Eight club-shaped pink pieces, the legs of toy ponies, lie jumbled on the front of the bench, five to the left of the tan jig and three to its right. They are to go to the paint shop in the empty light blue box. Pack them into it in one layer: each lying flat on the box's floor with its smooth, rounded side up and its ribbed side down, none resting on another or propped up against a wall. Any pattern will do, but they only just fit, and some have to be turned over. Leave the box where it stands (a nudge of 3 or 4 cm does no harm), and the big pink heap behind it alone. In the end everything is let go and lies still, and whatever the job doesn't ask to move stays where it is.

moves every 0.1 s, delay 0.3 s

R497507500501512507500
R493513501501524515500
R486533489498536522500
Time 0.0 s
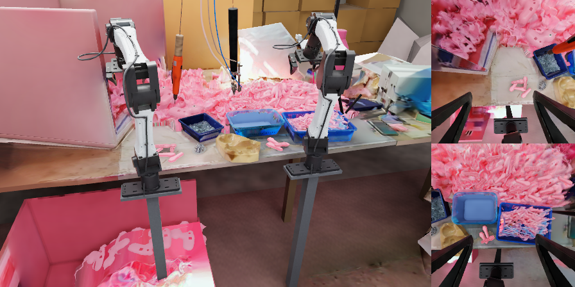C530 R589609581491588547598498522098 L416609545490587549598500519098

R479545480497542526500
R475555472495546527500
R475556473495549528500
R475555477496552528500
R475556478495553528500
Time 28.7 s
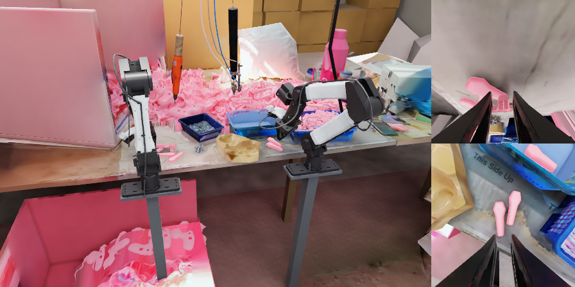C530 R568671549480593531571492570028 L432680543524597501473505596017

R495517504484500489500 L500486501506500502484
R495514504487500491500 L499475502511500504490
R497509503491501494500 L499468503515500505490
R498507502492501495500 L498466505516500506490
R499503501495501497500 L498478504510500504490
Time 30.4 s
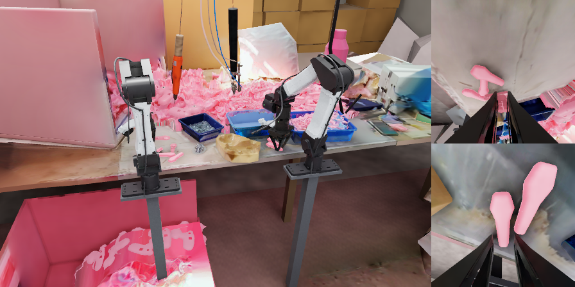C530 R567684548501600499571500571034 L432671543520597516473490596017

hold
hold
hold
R500500501501499500466
R500500501501499500466
R500499501502499501483
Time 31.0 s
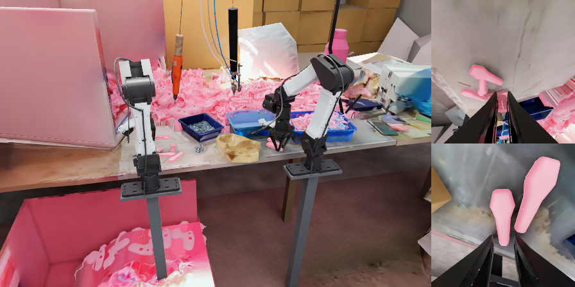C530 R568684548501600498571501570034 L432670544520597517473489596017

R499497501503499502483
R499486502511503507483
R500475502519506512490
R500464507522519516490
R500460513521531518490
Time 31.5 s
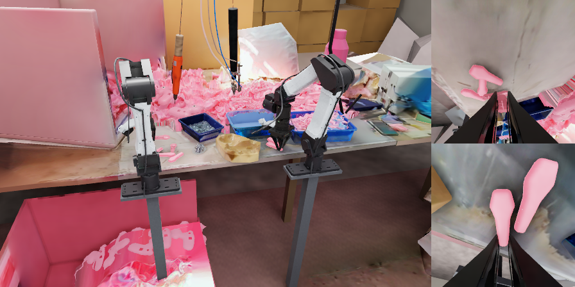C530 R568683548500600500571500570017 L432670544520597517473489596017

R497466527506548511490
R494471538494560507490
R486469555488569505490
R483470562489574505490
R480473565493576508490
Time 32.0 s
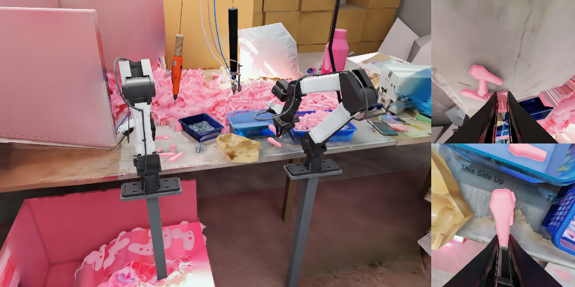C530 R565666555488596525592501540017 L432670544520597517473489596017

R478478567495576511490
R481498564493577513490
R484513562491577514490
R484522561491572515490
R482524563492567515490
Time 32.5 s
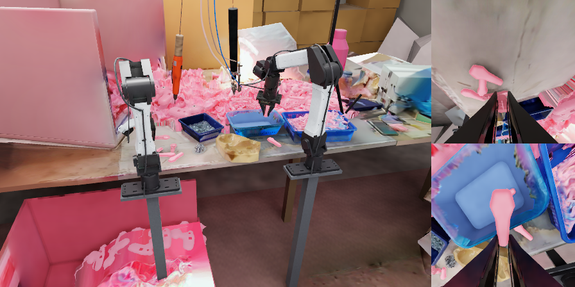C530 R553657584497598519588512454017 L432670544520597517473489596017

R484518553494552512490
R488513542496539510490
R496507521497524506490
R501504507497514503490
R503503500497508501490
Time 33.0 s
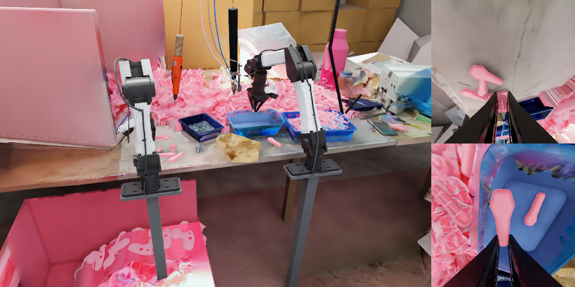C530 R545665610494599516532517407017 L432670544520597517473489596017

R504503499498505500490
R504504500498503500490
R503504500
R503504501
R503503501
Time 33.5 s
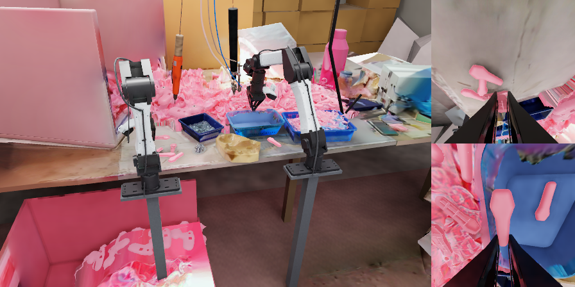C530 R544665612493599515521517404017 L432670544520597517473489596017

R501501501
hold
hold
hold
hold
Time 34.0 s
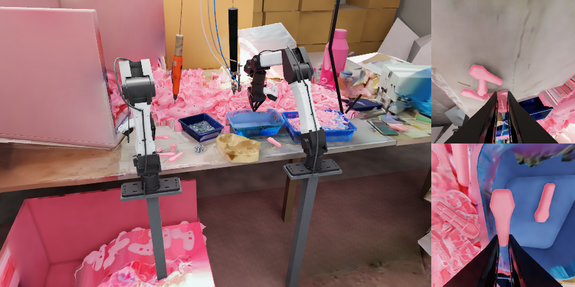C530 R545666612493599514519515403017 L432670544519597517473489596017

hold
R500506499499500500490
R501511498498500499490
R502523497495499498490
R503533495493499496490
R503537494492499496490
R504534494492499496490
R503527495494499497490
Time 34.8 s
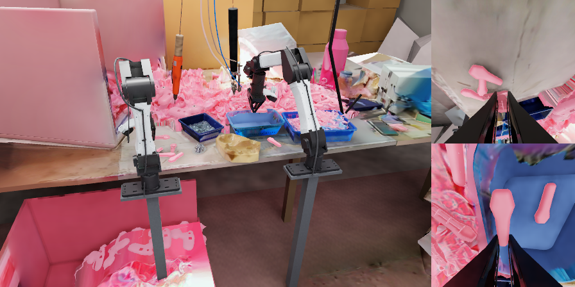C530 R545670611495599510520511403017 L432670544519597517473489596017

R503521495495499497490
R503515497497499498490
R502511497
R502506498
R502504498
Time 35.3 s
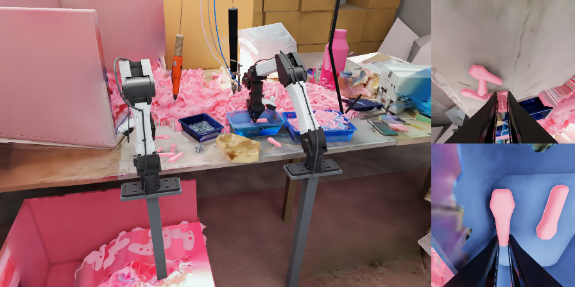C530 R546681610499600501520502402017 L432670544519597517473489596017

R502505497
R502505497
R503504497
R503504496
R502503497
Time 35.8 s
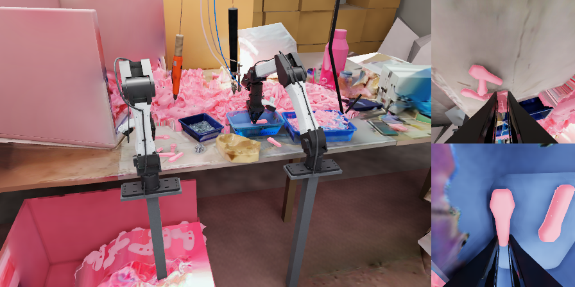C530 R546682610499600501520502402017 L432670544519597517473489596017

R502501499
hold
hold
R501499501500500500514 L510495507510511499490
R501499501500500500505 L521490514520522498490
